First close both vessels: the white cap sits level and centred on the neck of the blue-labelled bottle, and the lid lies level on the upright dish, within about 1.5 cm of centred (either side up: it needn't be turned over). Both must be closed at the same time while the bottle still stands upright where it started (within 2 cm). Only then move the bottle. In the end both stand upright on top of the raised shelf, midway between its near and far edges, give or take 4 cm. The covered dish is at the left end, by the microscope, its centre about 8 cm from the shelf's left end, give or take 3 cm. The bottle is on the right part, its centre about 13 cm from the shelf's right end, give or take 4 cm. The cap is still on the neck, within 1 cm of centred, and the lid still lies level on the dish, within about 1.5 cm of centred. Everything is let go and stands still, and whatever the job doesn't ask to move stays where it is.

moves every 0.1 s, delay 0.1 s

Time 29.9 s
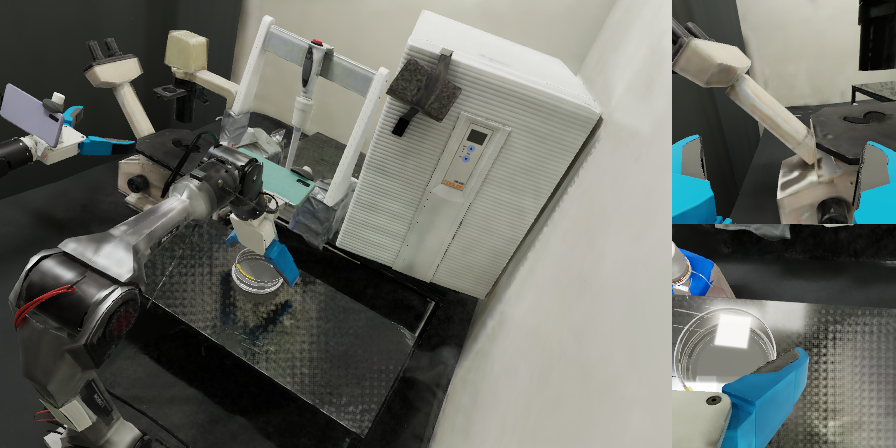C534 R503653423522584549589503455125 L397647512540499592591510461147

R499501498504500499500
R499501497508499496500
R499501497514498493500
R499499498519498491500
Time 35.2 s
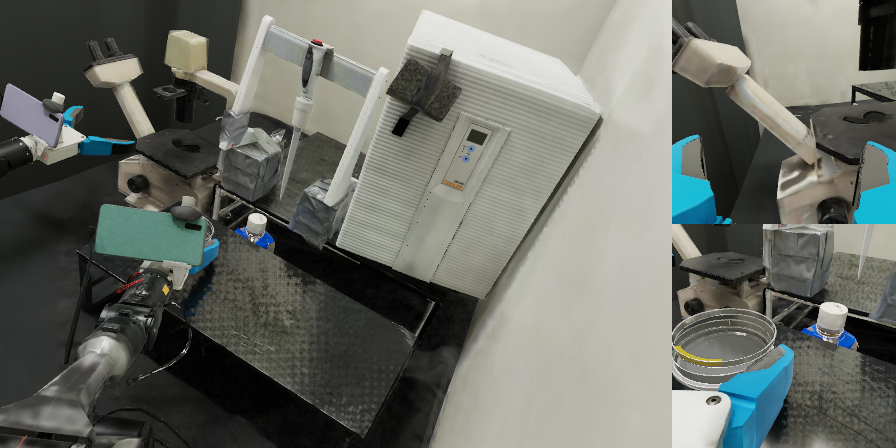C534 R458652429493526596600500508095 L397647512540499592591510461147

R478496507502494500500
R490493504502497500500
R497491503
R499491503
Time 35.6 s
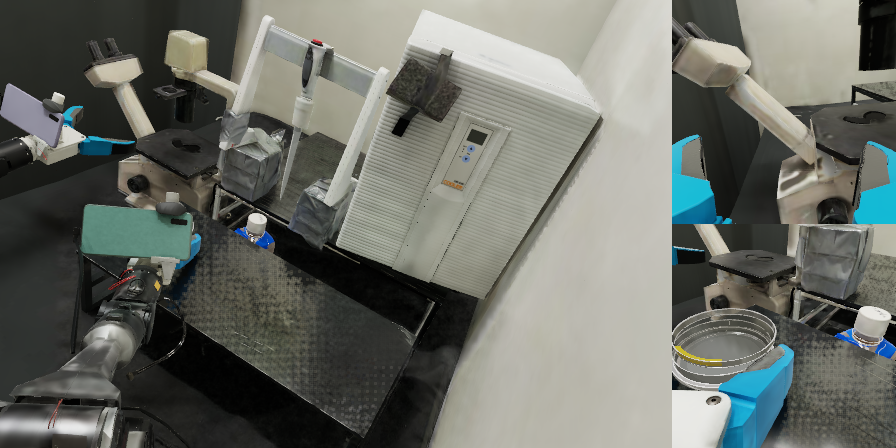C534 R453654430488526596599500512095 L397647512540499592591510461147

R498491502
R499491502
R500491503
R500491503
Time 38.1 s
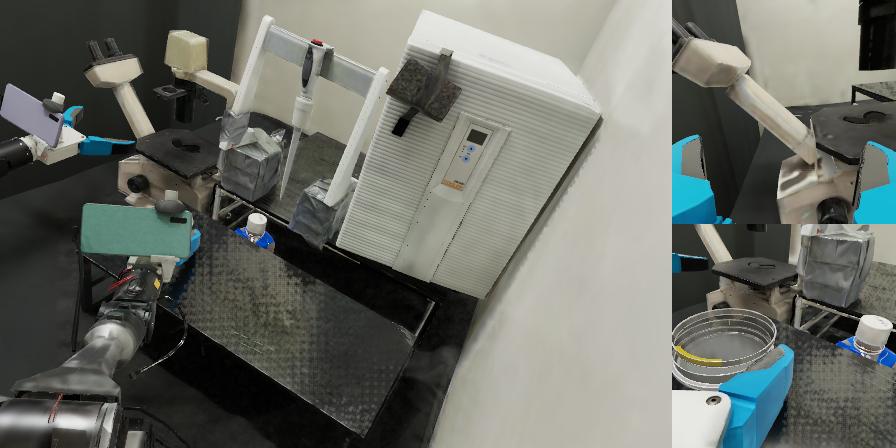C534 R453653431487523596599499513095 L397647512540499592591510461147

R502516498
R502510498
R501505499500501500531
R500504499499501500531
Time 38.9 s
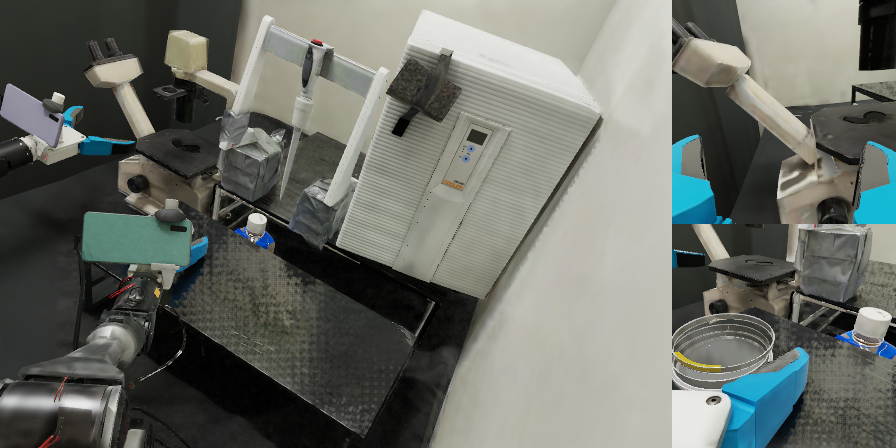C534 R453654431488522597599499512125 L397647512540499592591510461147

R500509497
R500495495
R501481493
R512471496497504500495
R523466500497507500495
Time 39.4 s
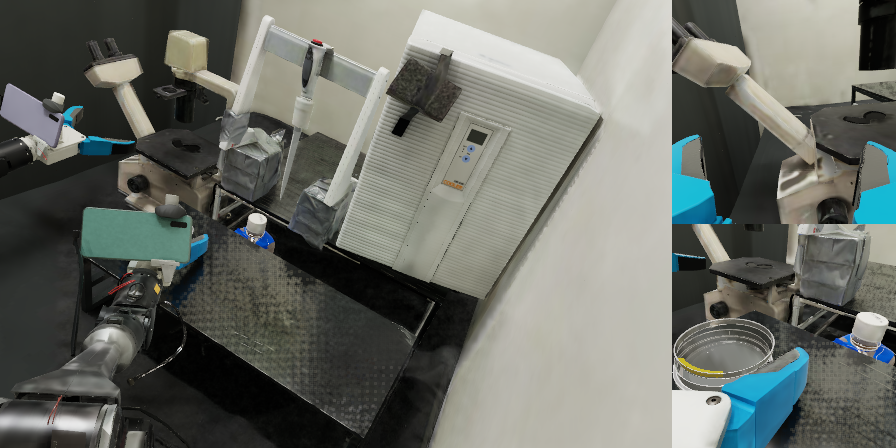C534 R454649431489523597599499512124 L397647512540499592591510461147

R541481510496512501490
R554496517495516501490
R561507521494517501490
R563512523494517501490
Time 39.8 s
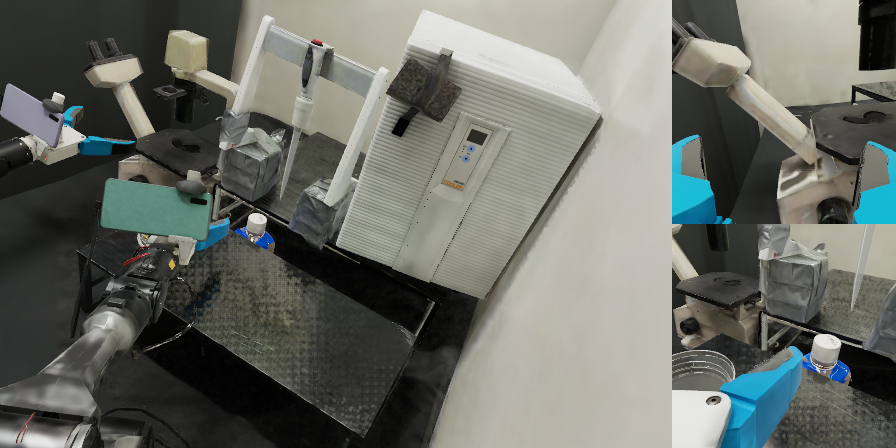C534 R469642436504524597600499496110 L397647512540499592591510461147

R561511523495516502490
R559509523496515501490
R548505519497511501490
R538502515498509501490
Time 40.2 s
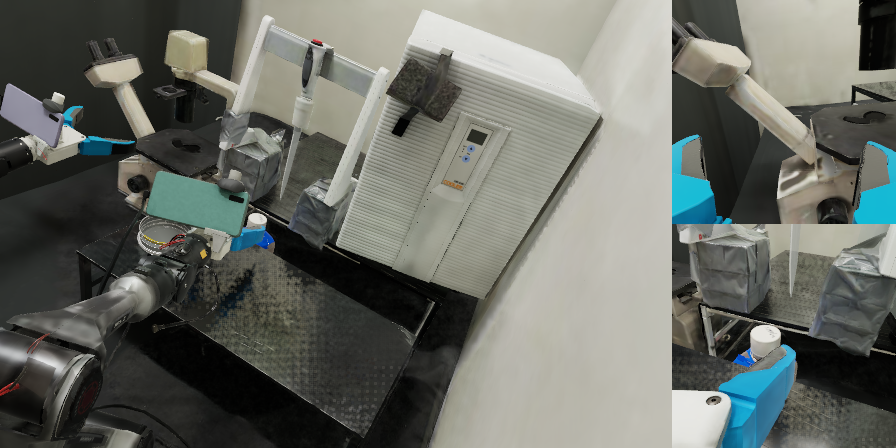C534 R488645443520529594598499480095 L397647512540499592591510461147

R522502508499505501490
R510503504499502500490
R504503501499501500490
R502503500499501501490
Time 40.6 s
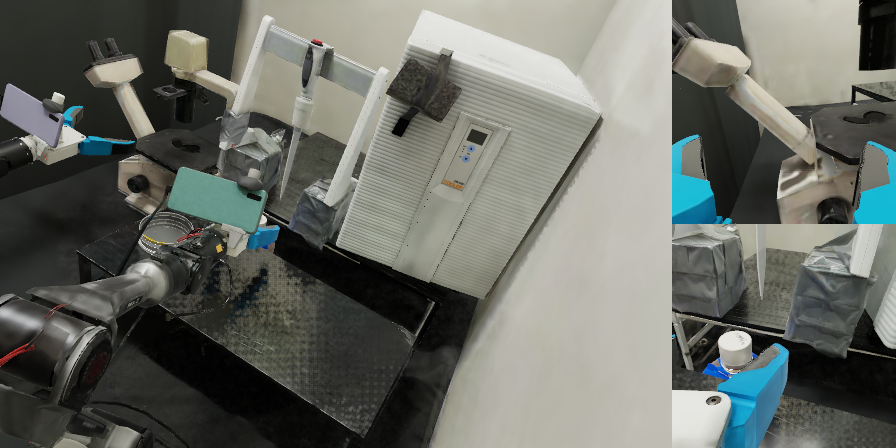C534 R493645445523530593597499476078 L397647512540499592591510461147

R501502500499500501491
R501503499499500501495
R501503499
R501504499
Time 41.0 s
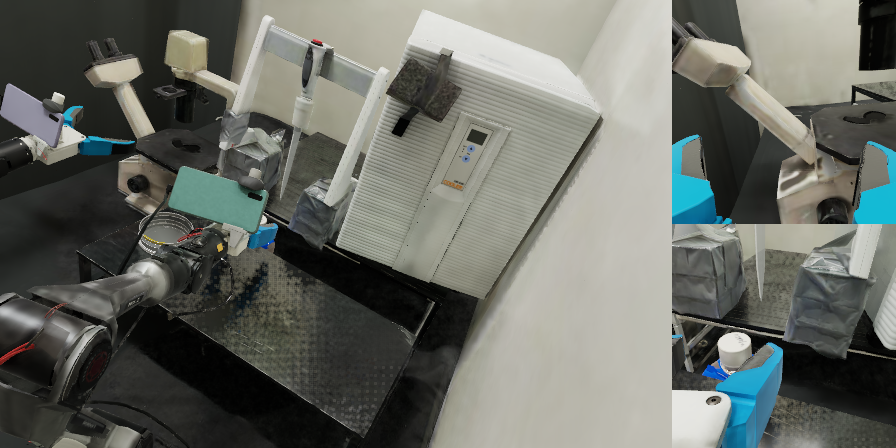C534 R493645446523530593597501476072 L397647512540499592591510461147

R501504499
R501504499
R501504499
R501504499
R501504499
R501504499
R501504499
R501504499
R501504499
R501503499
R501502499
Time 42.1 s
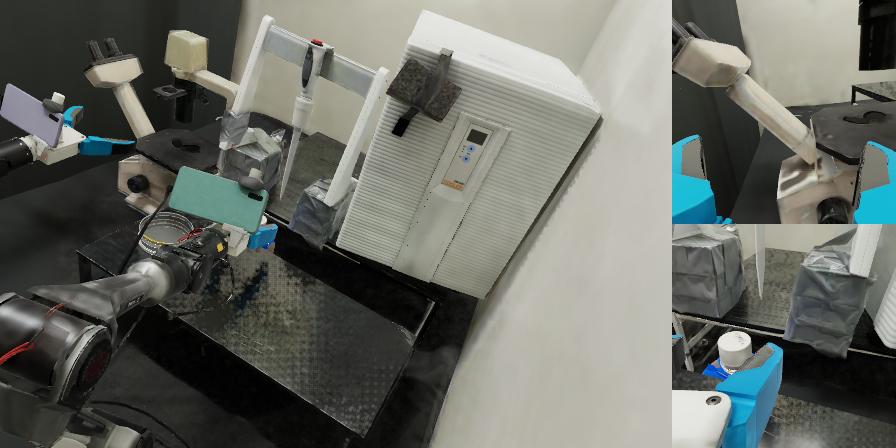C534 R493645445523530592597500476072 L397647512540499592591510461147

hold
hold
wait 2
R502509511498500500500
R503517522495500501500
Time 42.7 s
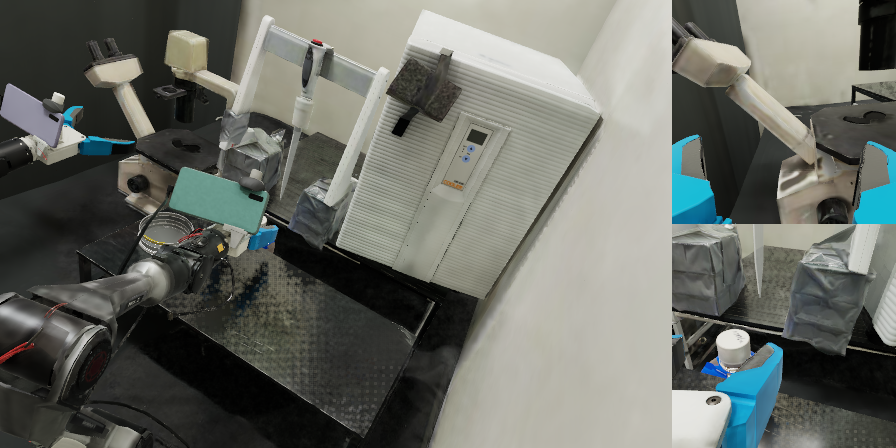C534 R494646446523531592597500476072 L397647512540499592591510461147

R503522526495499501500
R502521525496499501500
R500518520
R499513518
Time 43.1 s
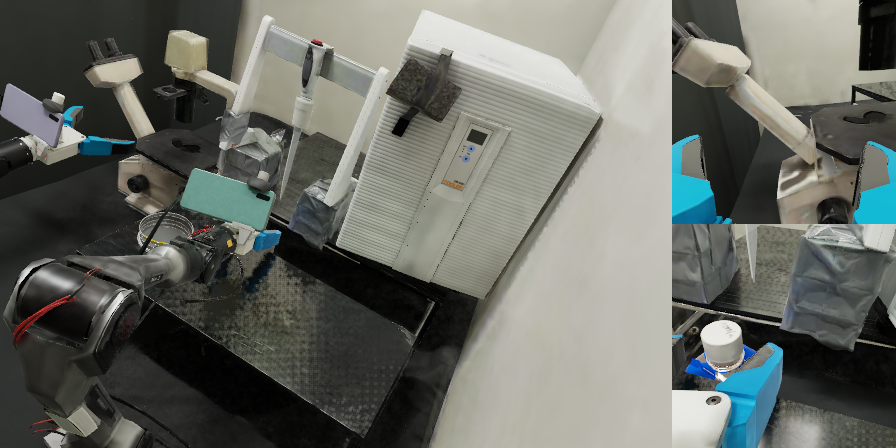C534 R496655453523538589597500475072 L397647512540499592591510461147

R498509516
R498508514
R498503510
R498500506
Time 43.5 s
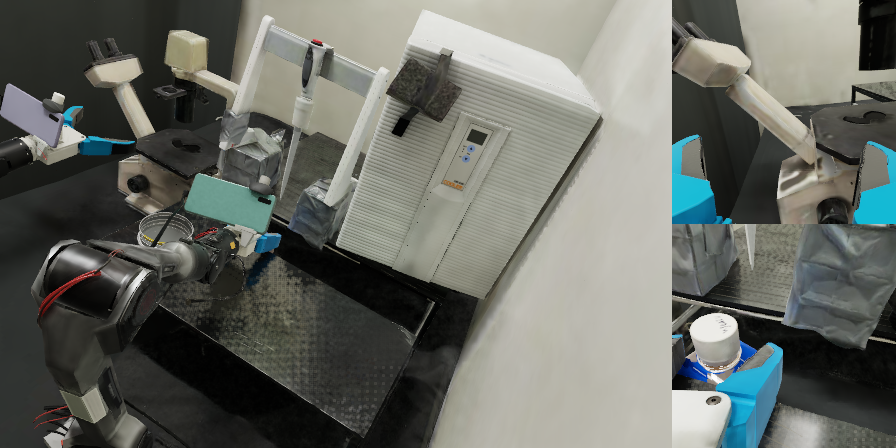C534 R497659457523538590597499476072 L397647512540499592591510461147

R497499503501499500491
R497499502501499500491
R497499501501500501482
R497500501500500500482
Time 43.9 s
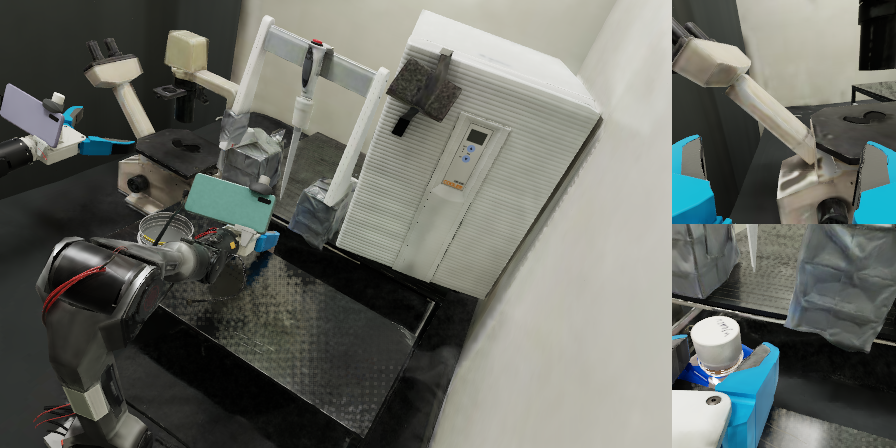C534 R496658458522537590597500476058 L397647512540499592591510461147

R498501500500500500482
R498503499499499500482
R498504499499500500482
R499505498499500500482
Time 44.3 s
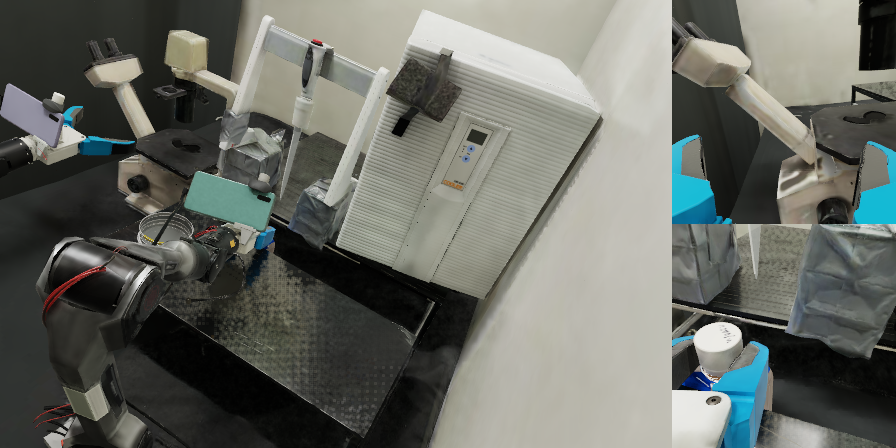C534 R496657459522536591597500476040 L397647512540499592591510461147

R499505498499500500491
R498505498499500500491
R497493503502499500491
R496481508504499499490
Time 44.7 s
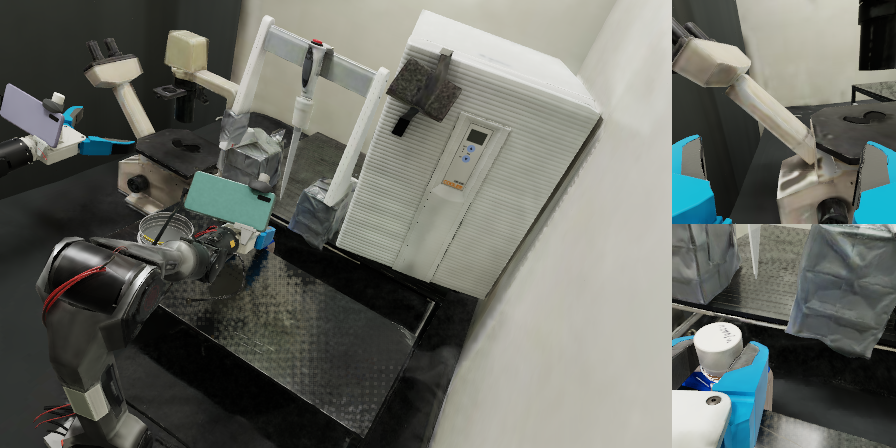C534 R496657459522536591597500476040 L397647512540499592591510461147

R492475515506498499490
R487470522507496498490
R483463526507495498490
R479457528508495499490
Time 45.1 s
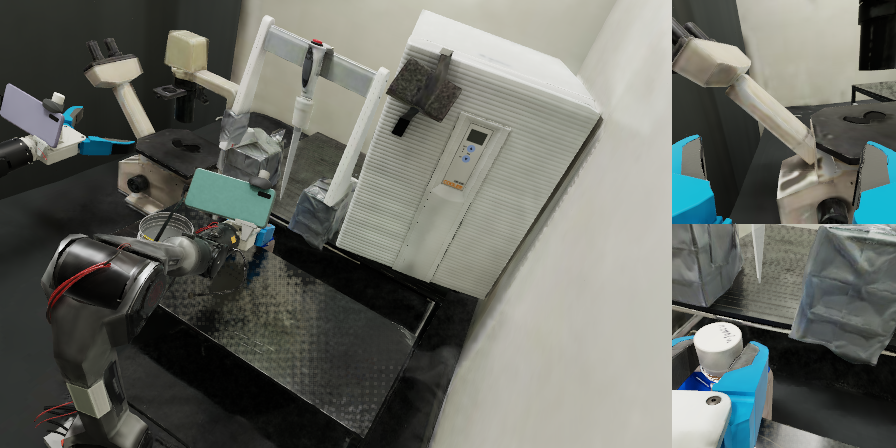C534 R494657462521537591598500478040 L397647512540499592591510461147

R483439520508496499490
R488422513509497499490
R494409506509499499490
R496400502510499498490
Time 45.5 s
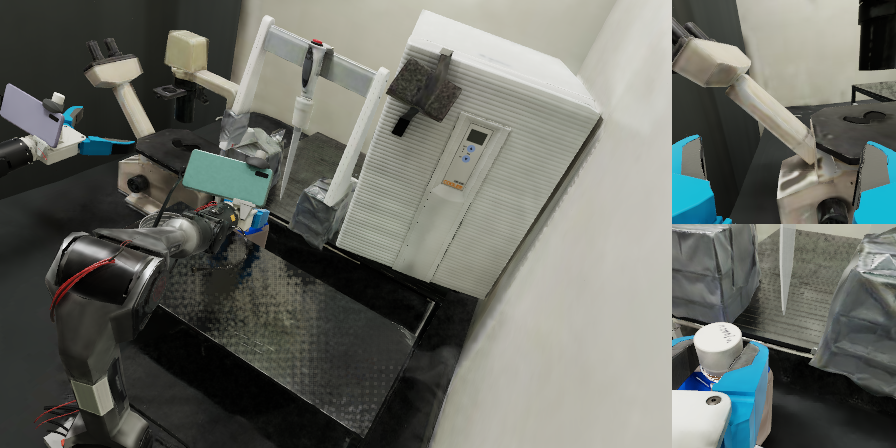C534 R490647466517539590598500481040 L397647512540499592591510461147

R497397500510500498490
R497398498510500498490
R497400495509500498490
R496402493509500498490
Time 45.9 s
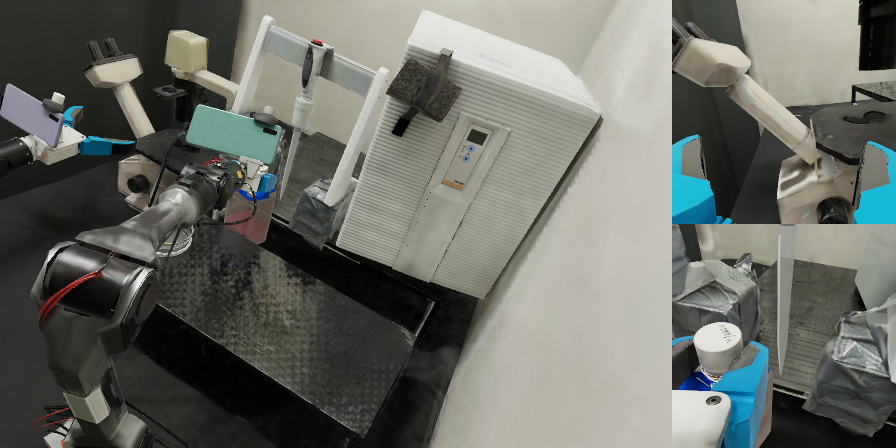C534 R490624467518538591598500481040 L397647512540499592591510461147

R495417475508500498490
R494431457508500499490
R497452440507502499490
R500466432507503499490
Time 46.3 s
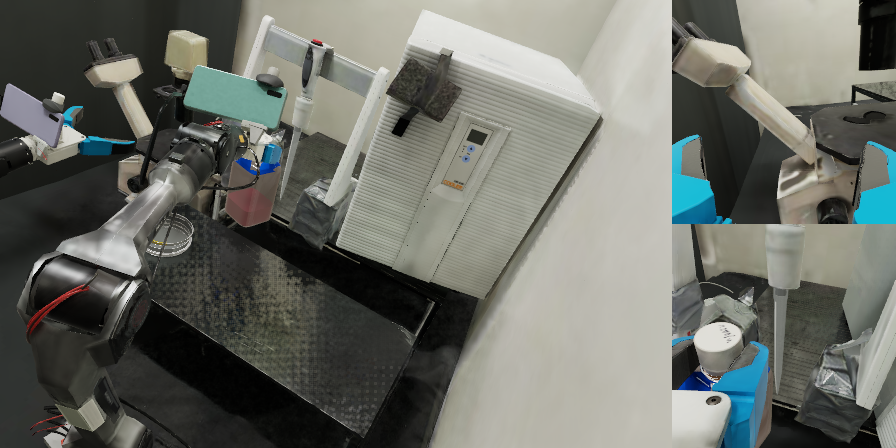C534 R489609457519537591598500480040 L397647512540499592591510461147

R511475432507507499490
R522480435507510498490
R534479441507513498490
R543477445508516497490
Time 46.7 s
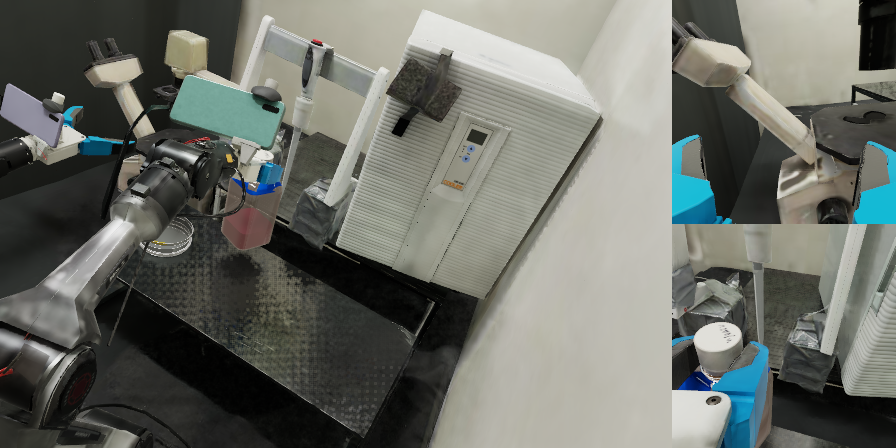C534 R495609435528538588595500470040 L397647512540499592591510461147

R548476448508518497490
R548476450508519497490
R548478450507519496490
R547479450507520496490
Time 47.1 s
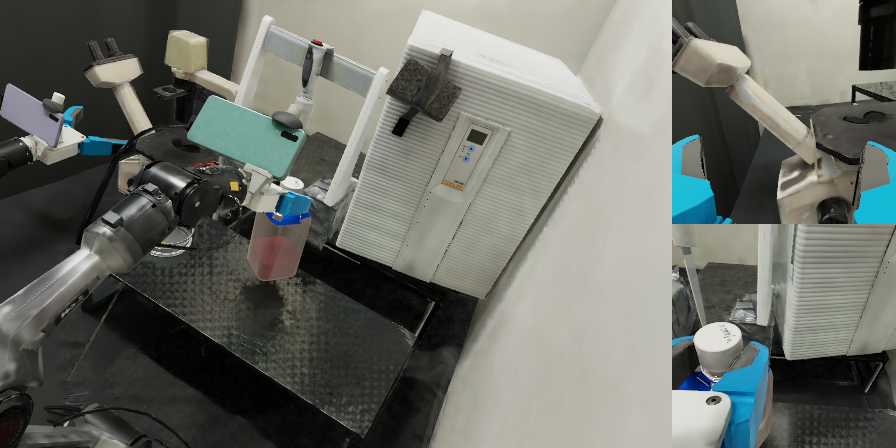C534 R513609417547537580586500449040 L397647512540499592591510461147

R547479450506520496490
R546479451506521496490
R546479451506521495490
R545479453506520495490
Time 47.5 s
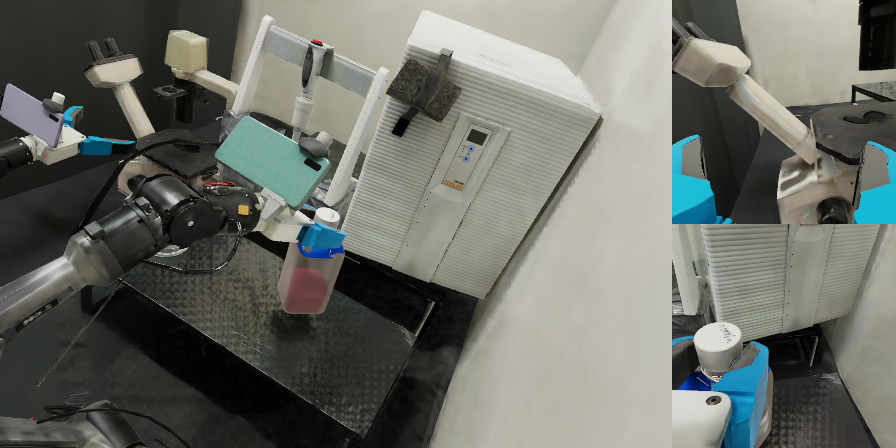C534 R529610401565538566571500430040 L397647512540499592591510461147

R539479459506517494490
R531477468505513493490
R516476486506506493490
R507473497506502493490
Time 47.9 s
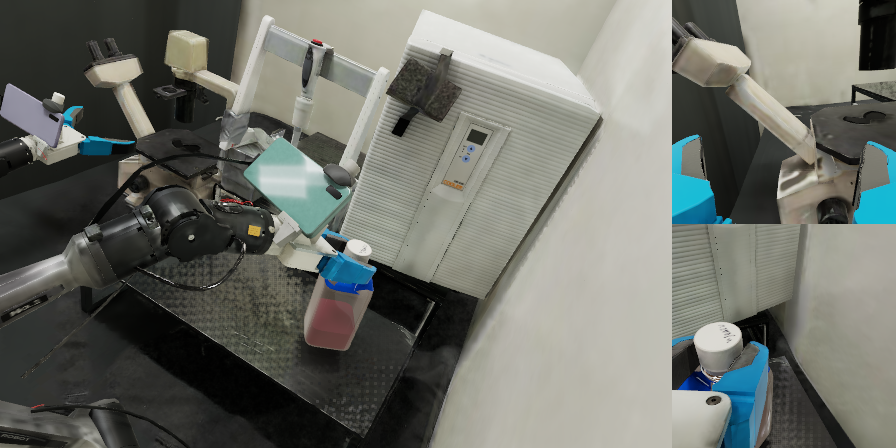C534 R541612387576539552557499418040 L397647512540499592591510461147

R502472504506500493490
R500472505506499493490
R501472505506499493490
R501472505505499493490
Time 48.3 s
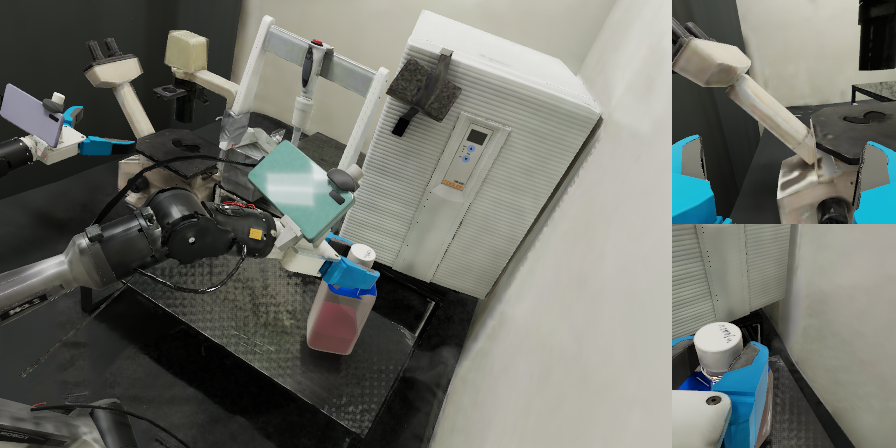C534 R541612387576538552557499418040 L397647512540499592591510461147

R500472505505499493490
R500472505506499493490
R500472505506499493490
R501472505505499493490
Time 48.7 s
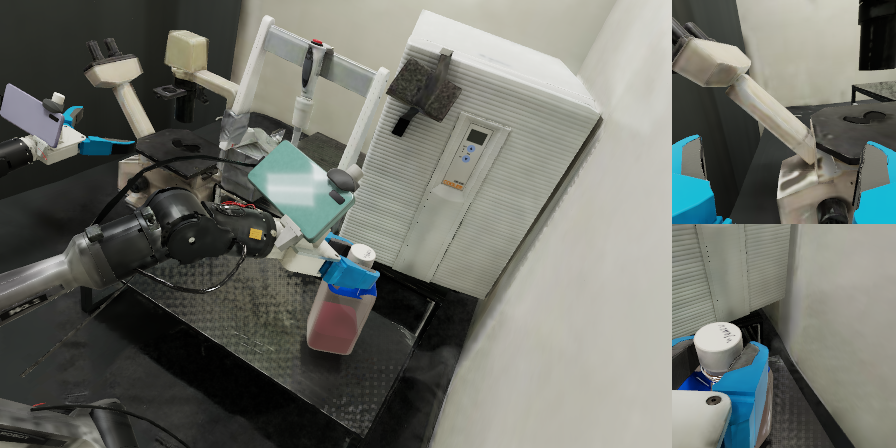C534 R541612387576538552557500418040 L397647512540499592591510461147

R500472505505499493490
R500472505505499493490
R500472505505499493490
R501472505505499493490
R501472505505498493490
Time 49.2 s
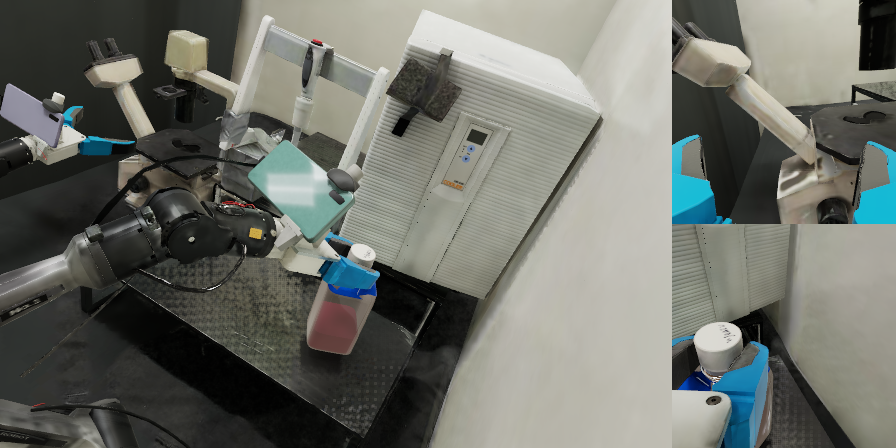C534 R541612387576538552556500417040 L397647512540499592591510461147

R500472505505498492490
R500472505505498492490
R500472506506499493490
R501472504506499493490
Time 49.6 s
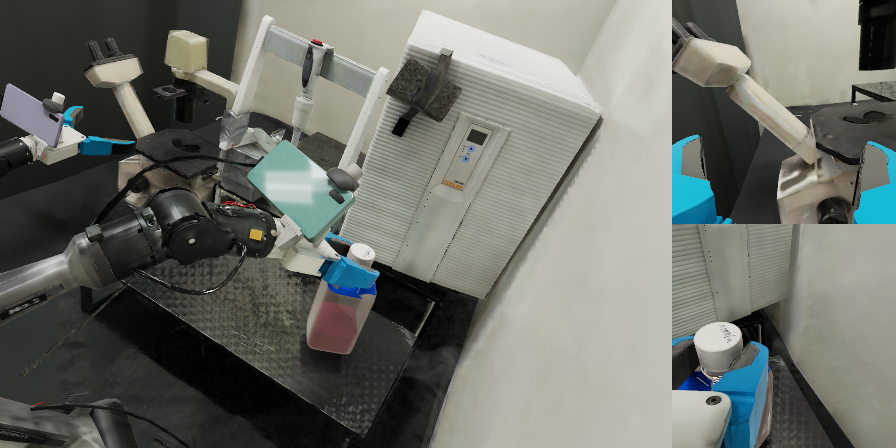C534 R541612387576538553557499418040 L397647512540499592591510461147

R500472505506499493490
R501472504505499492490
R500472505505499493490
R501472504505499493490
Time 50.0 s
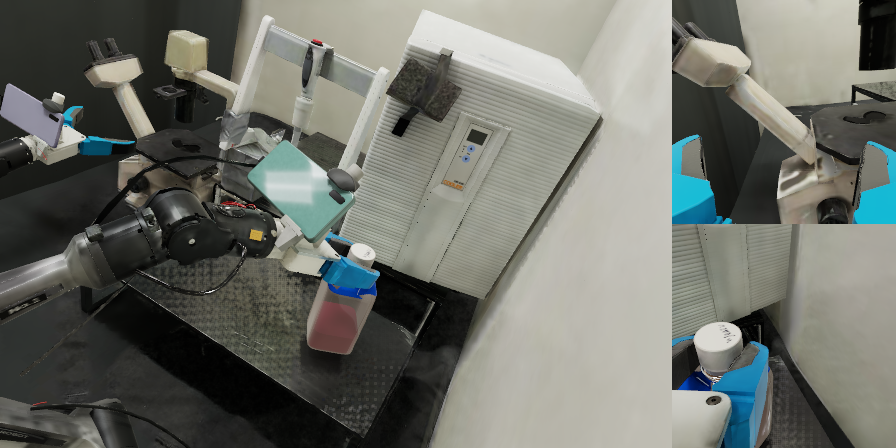C534 R541612387576538553557500418040 L397647512540499592591510461147

R501472504505499493490
R500472505505499493490
R500472505505499493490
R500472505506499493490
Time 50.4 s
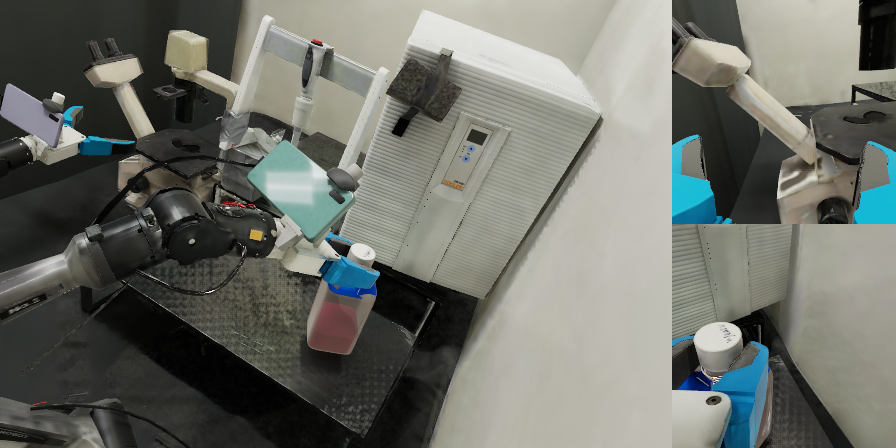C534 R541612387576538553557500418040 L397647512540499592591510461147

R501472504506499493490
R501472504505499493490
R500472505505499493490
R500472505505499493490
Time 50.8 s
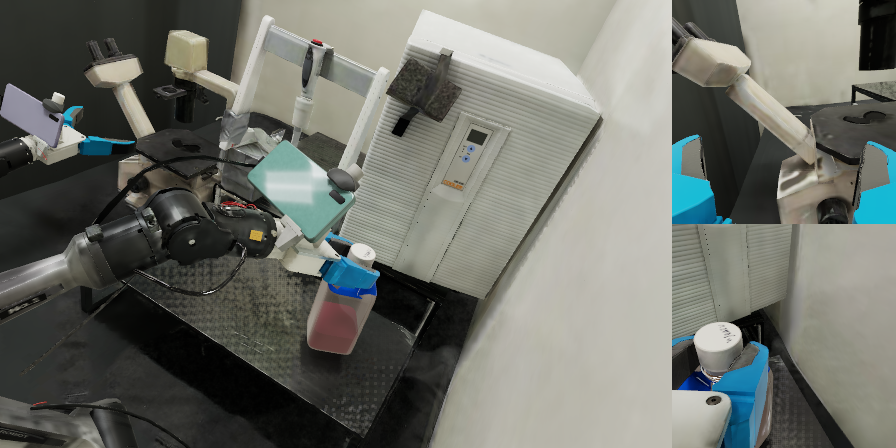C534 R541612387576538553557499418040 L397647512540499592591510461147

R500472505506499493490
R501472504505499493490
R501472504505499493490
R502481508505499493490
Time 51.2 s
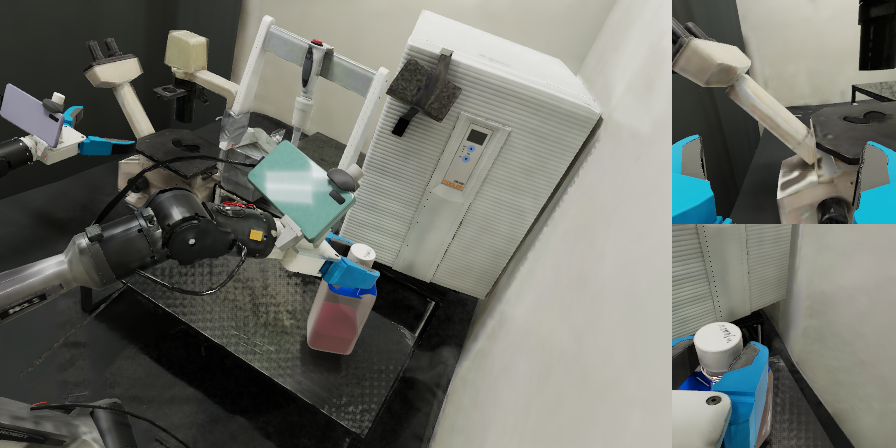C534 R541612387576538553557499418040 L397647512540499592591510461147

R505489510505499493490
R506494510506499493490
R505494508505498493490
R503494506504498494490
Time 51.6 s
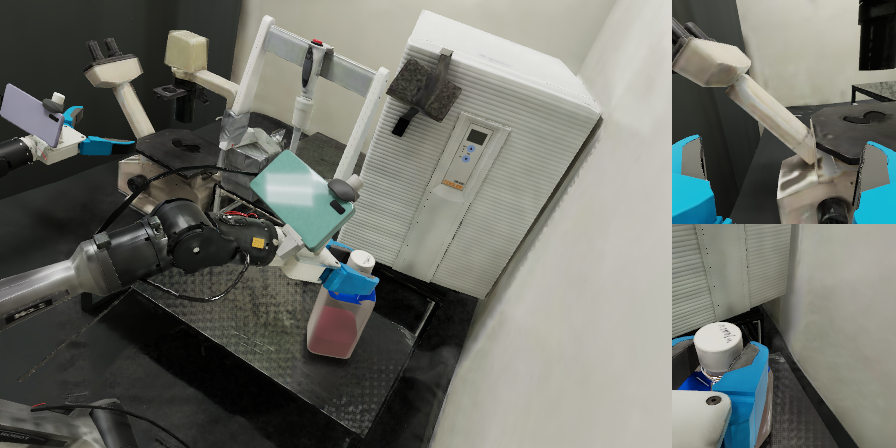C534 R542618388576538553557500418040 L397647512540499592591510461147

R501495505502498496490
R499502503501499499490
R499508501500500501490
R499508502
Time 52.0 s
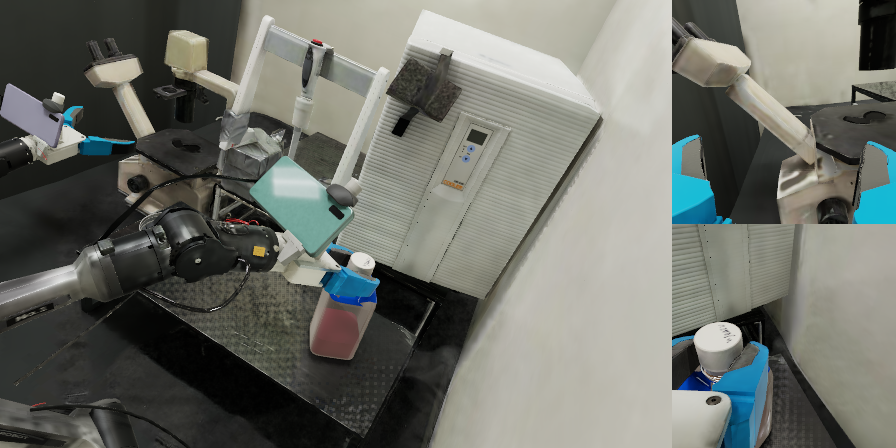C534 R543618389576537554558499419040 L397647512540499592591510461147

R499507502
R498506501500499500540
R498506502499499500540
R498505503499499500530
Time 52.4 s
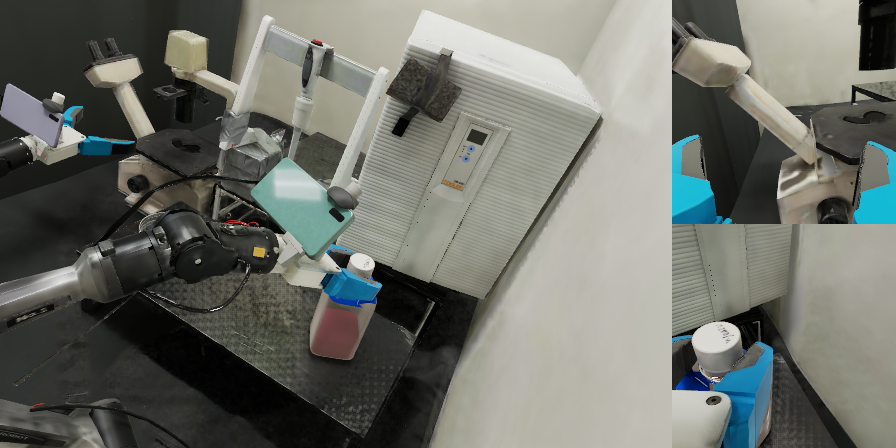C534 R543619389576538553557499418071 L397647512540499592591510461147

R498502503501499500510
R498501502
R498501502
R498501502
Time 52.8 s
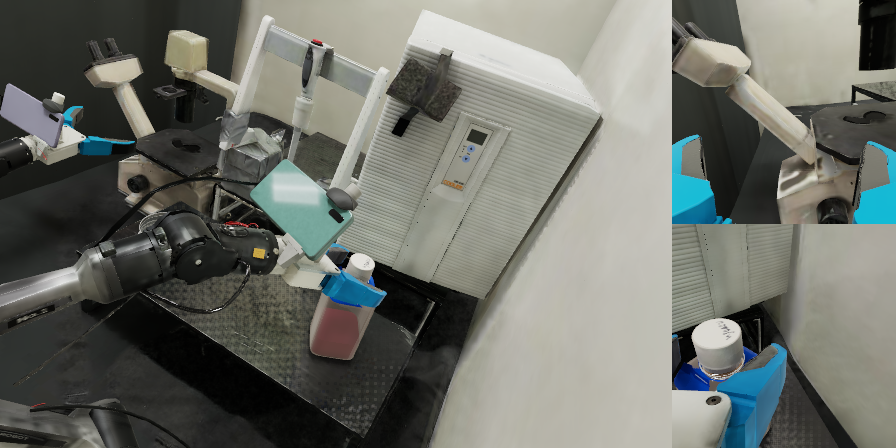C534 R543619389576538553558499418080 L397647512540499592591510461147

R498501502
R490497496
R482493490
R473489484500500500508
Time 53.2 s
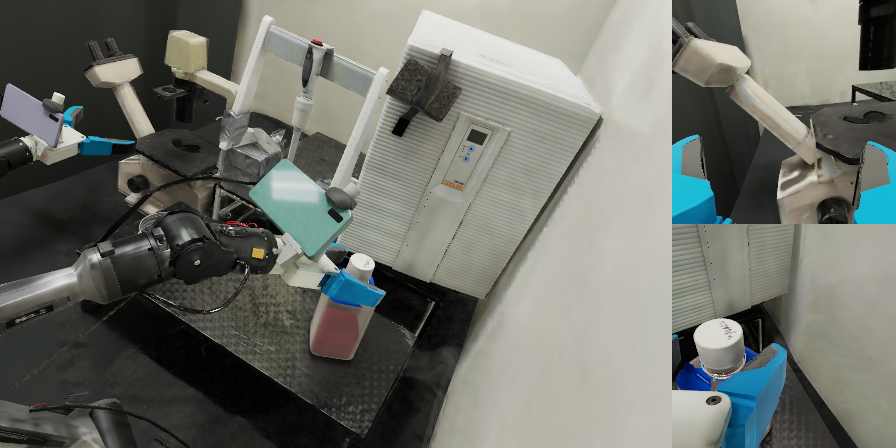C534 R541619388576537553558499418080 L397647512540499592591510461147

R468486481500500501508
R472487483501500501507
R478489486
R486494493
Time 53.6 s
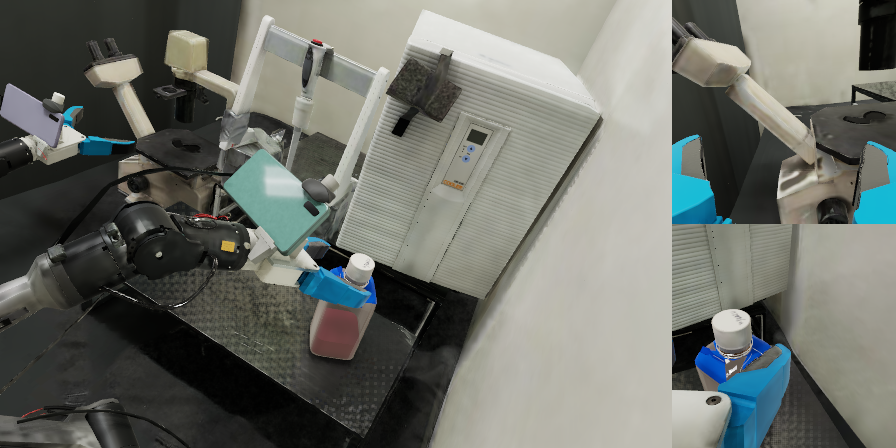C534 R533614382576538553557500418090 L397647512540499592591510461147

R492498498
R495498500
R496498501
R497498501
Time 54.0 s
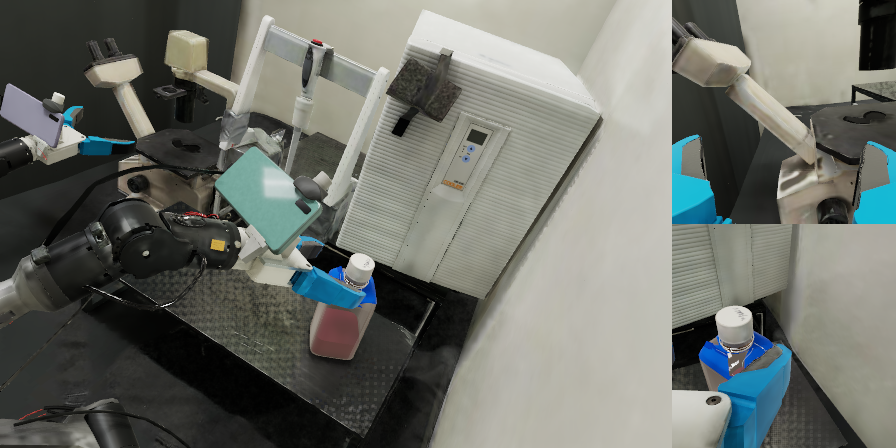C534 R532614381576538553557499418090 L397647512540499592591510461147

R497498501
R497498501
R497498501
R497498501
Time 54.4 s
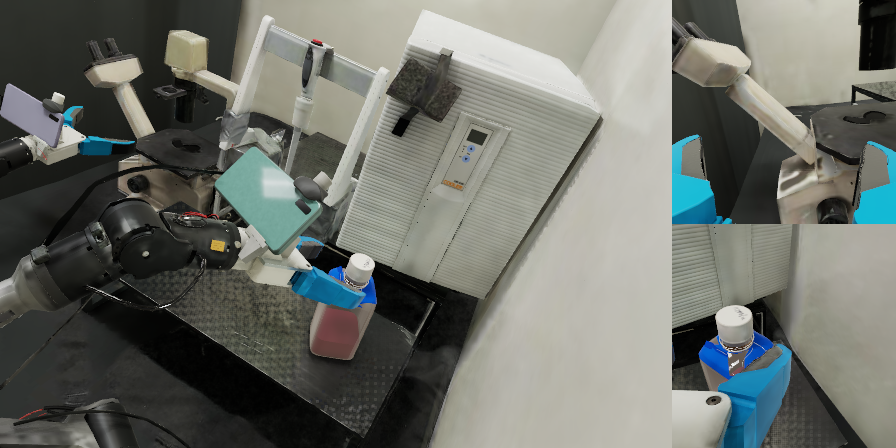C534 R532614381576538553557500418090 L397647512540499592591510461147

R497498501
R497497501
R497497501
R497498501
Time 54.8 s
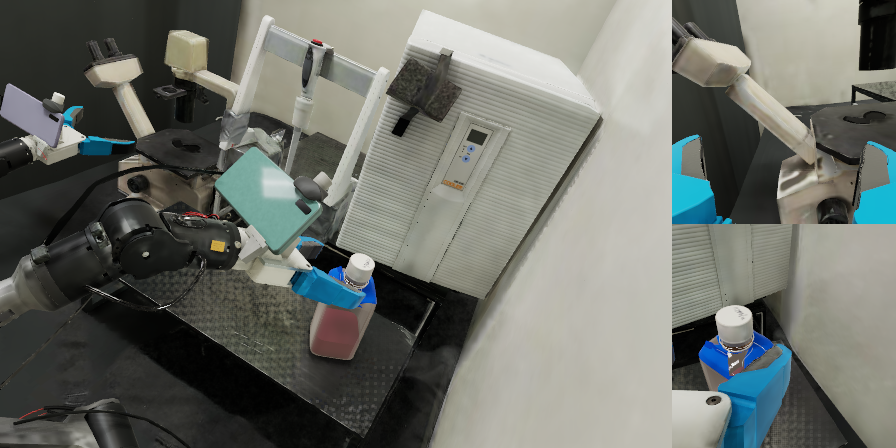C534 R532614381576538553557500418090 L397647512540499592591510461147

R497498501
R496498501
R497498501
R497498501
